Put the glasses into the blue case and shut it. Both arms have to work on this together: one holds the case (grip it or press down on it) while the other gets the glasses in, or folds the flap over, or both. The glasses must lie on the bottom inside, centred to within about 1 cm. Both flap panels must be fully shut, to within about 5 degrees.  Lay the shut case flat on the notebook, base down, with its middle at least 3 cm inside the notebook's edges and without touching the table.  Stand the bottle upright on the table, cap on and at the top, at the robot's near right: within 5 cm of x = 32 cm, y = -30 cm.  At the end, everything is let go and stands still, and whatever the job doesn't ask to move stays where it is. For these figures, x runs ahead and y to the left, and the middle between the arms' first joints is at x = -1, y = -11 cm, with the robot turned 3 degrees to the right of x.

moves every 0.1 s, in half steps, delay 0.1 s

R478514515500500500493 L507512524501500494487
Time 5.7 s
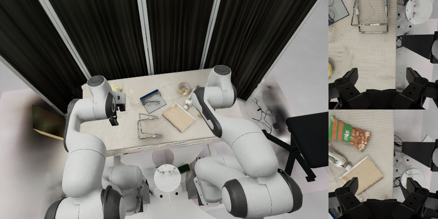C561 R550732383498600499512500401084e564647268 L425732370502600500514500401083e438647255

R457530529500500500493 L515524547501502487487
R442540539 L517532564501502482491
R464526528 L510520544500502488500
R467520527500502500492 L510514540501502489487
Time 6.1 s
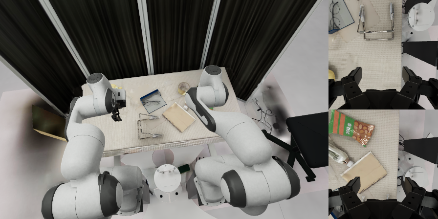C561 R541739389498600499512499401076e562644276 L428737380512599500512499401070e436643266

R458526529500502500492 L516518545501502487487
R443538537500502500495 L518530563501502482491
R462526527 L511524545500502488500
R468520525500502500493 L512516541501500489487
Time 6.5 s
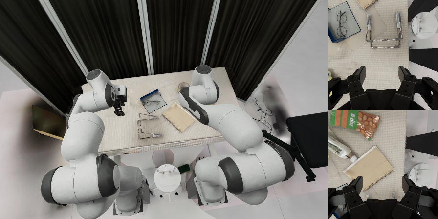C561 R533744394498600499511499401070e560642285 L430742389520598500511498401059e434641276

R457524529501502498493 L516516545502500488487
R442540539 L516530562503502483491
R461528529 L511526545500502488500
R469520526500500500493 L512516541500502488487
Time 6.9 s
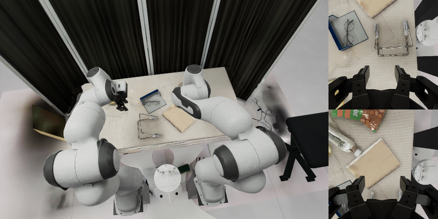C561 R524751400499600499510499400063e557640296 L433747398529596501510498401046e432640288

R461524529500502500493 L515514547501502487487
R443540537 L516528562501502482491
R461530529 L510526544501502489500
R468520528501500498492 L512518541501502489487
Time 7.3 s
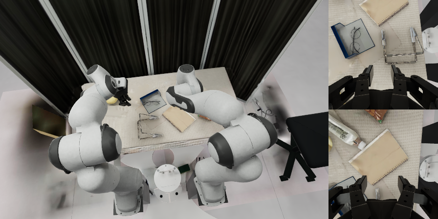C561 R515757406498600499509499400055e554641307 L436751408538592501509497400033e432642301

R461522529501500498492 L516516545502502488487
R444538535501502498495 L516530562501502482492
R461530529 L511526545500502488500
R468522528500500500493 L510518540501502489490
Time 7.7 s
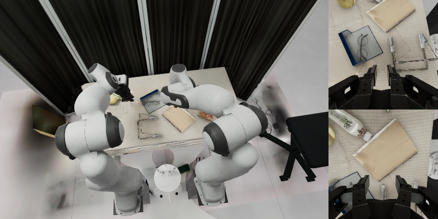C561 R506763412499600499508500400047e551643318 L439756417546589501507497400020e432645313

R460524530500500500493 L512518544502500488489
R445538538 L515536556501502487493
R462530527 L511532543499502490500
R468522525501502498494 L513522539500500491492
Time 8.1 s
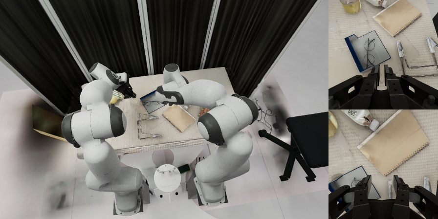C561 R498769418499600499508499400039e547647329 L442762427554584502507498400008e432650325

R461524529501502498494 L511524538502500492492
R443540537 L512544548500502491495
R461532529 L511536538499502493500
R468524528501502498495 L508532534
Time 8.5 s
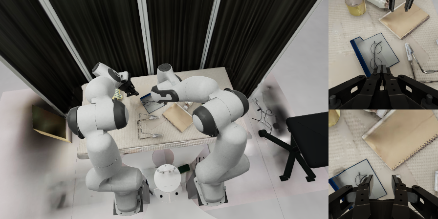C561 R489775424499600499508499400034e543651338 L444769434558582501506498400002e432655333

R461524529501502498495 L506534531
R447540534 L511554538499500497499
R465532526 L510544531
R471524527 L507536529
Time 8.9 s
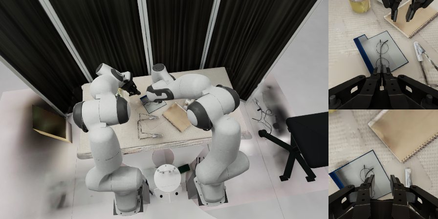C561 R481781429499600499507499400029e539658346 L446778440558581501506497400002e432661341

R461526529 L506538531
R449540534 L507556536
R464534528 L507546529
R476520523501502498495 L504512514
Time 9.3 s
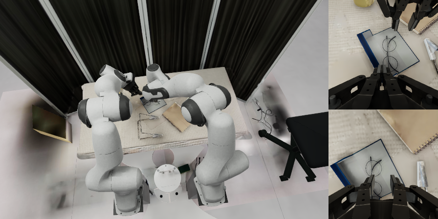C561 R473788435499600499507500400029e534664352 L447787446558581501506497400002e432667347

R479514518501502498495 L499492502
R473522515 L499496497
R481522514 L499504497
R488512514
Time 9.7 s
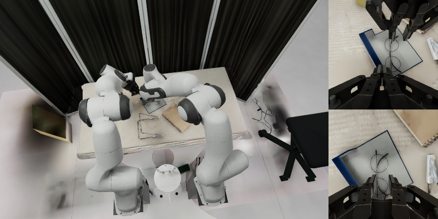C561 R468791438500600500506500400024e532669356 L447786446559581501506497400002e432668348

R490508510
R489508508
R489510508
R489510508
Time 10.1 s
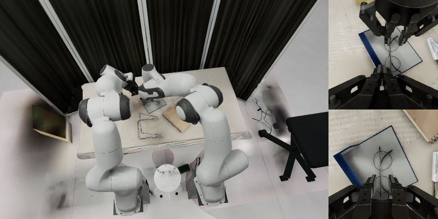C561 R466793440500600500506500400024e530672358 L447786446559581501506497400002e432668348

R489510508
R493506505
R498502503
hold
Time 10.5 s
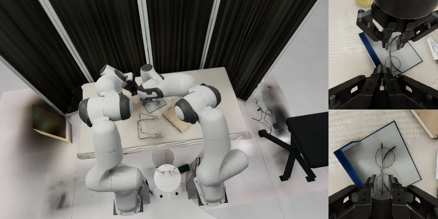C561 R465794441500600500506500400024e529674359 L447786446559581501506497400002e431669349

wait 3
R500526500500500500495 L503520499
R500546500500498500495 L505534496
R499544502 L504532497
R498528503 L503524499
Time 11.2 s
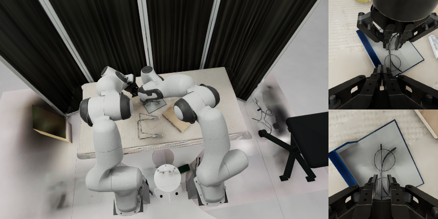C561 R465801441500600500507500400018e528677360 L447792446558581501506497400002e431671350

R499516502 L499520502
R500518500 L500520500
R499518502 L502512501
R498510503 L503500502
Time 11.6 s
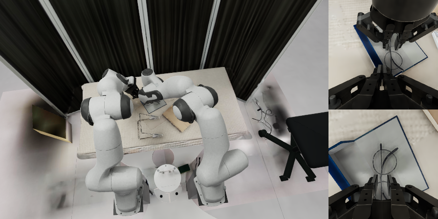C561 R465804440500600500507500400018e527679362 L447795446559581501506497400002e431672352

R499504502 L502500501
R500504500 L500504500
L500506500
L500506500
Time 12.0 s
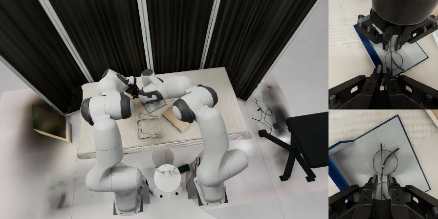C561 R465805441500600500507500400018e527679362 L447796446558581501506497400002e431673352

R499500502500500500482 L502504501
R500500500500500500482 L502506501
R500502500500500500485 L502506501
R500502500500500500494 L502506501
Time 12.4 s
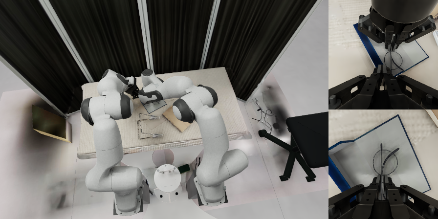C561 R465805441500600500507500400003e527679362 L447796446559581501506497400002e431673352

L502506501
L502506501
L502504501
L502504501
R500496500 L502504501
R500488500 L502504501
R500484500 L502504501
R500480500 L502504501
R499488497 L502504501
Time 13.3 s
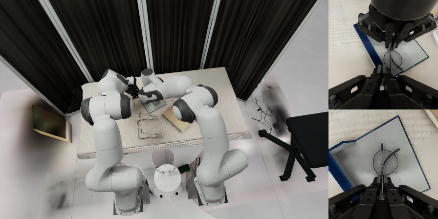C561 R465803441500600500507500400003e527679361 L447796446559581501506497400002e431673352

R499494497 L502504501
R499496497 L502504501
R498494499 L502504501
R498494499 L502504501
